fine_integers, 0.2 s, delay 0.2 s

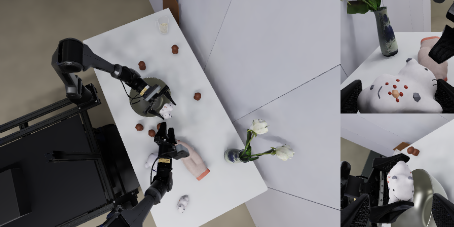R 318 -53 202, 47 86 -17, 32 -35 -88, 64. L 353 23 181, 43 -87 -23, -90 -40 -18, 74. Camera 279 -163 953, 10 21 -97, 91 -41 0
31831,-5258,20187,-17935,317,-7025,6406,35301,2287,18095,16809,-12735,14915,7432

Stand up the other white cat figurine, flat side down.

31837,-5271,19881,-18448,-857,-5614,6332,35302,2291,18106,16804,-12732,14918,3398
